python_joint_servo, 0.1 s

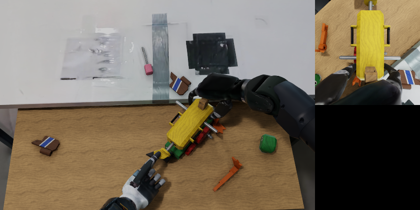R joints -67 -38 75 29 -7 -22 20, 504 -122 58, -21 16 -96, 60 80 0, 56, tips 0 94 172, 1 167 187, -13 98 116, -31 103 119, -51 105 116. L joints -9 8 -37 -23 -84 0 73, 386 -8 40, 93 -32 15, 19 9 -98, 16, tips 37 96 172, 37 132 182, 37 94 119, 53 96 115, 70 102 112. Camera 126 -17 905, 42 2 -91, 4 -100 0
right.servo_j([-1.171, -0.663, 1.301, 0.512, -0.117, -0.383, 0.346])
right.gripper.move(0.056)
right.move_thumb(0.000, 0.094, 0.172)
right.move_index(0.001, 0.167, 0.187)
right.move_middle(-0.013, 0.098, 0.116)
right.move_ring(-0.031, 0.103, 0.119)
right.move_little(-0.051, 0.105, 0.116)
left.servo_j([-0.150, 0.135, -0.652, -0.393, -1.469, 0.000, 1.268])
left.gripper.move(0.016)
left.move_thumb(0.037, 0.096, 0.172)
left.move_index(0.037, 0.132, 0.182)
left.move_middle(0.037, 0.094, 0.119)
left.move_ring(0.053, 0.096, 0.115)
left.move_little(0.070, 0.102, 0.112)

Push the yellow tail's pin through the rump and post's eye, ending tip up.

right.servo_j([-1.168, -0.658, 1.303, 0.507, -0.116, -0.398, 0.346])
right.gripper.move(0.010)
right.move_index(0.001, 0.166, 0.187)
left.servo_j([-0.157, 0.144, -0.619, -0.399, -1.642, -0.067, 1.267])
left.gripper.move(0.000)
left.move_thumb(0.037, 0.095, 0.172)
left.move_index(0.037, 0.131, 0.182)
left.move_little(0.070, 0.102, 0.111)
